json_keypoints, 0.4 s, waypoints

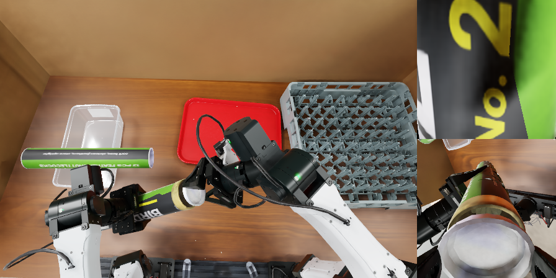R 189 75 352, -12 74 -66, -27 -67 -69, 67. L 167 224 210, 21 -43 -88, 97 24 11, 68. Camera 75 54 891, 41 0 -91, 3 -100 1
{"right": {"points": [203.9, -13.5, 431.4, 201.2, 104.0, 381.7, 177.3, 45.9, 321.6]}, "left": {"points": [142.3, 275.5, 315.7, 209.7, 234.7, 215.0, 124.5, 213.9, 205.0]}}

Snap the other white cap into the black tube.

{"right": {"points": [200.4, -13.5, 431.8, 198.4, 100.4, 378.3, 177.7, 49.8, 325.5]}, "left": {"points": [142.3, 275.5, 315.6, 190.1, 229.9, 212.6, 144.2, 218.6, 207.3]}}
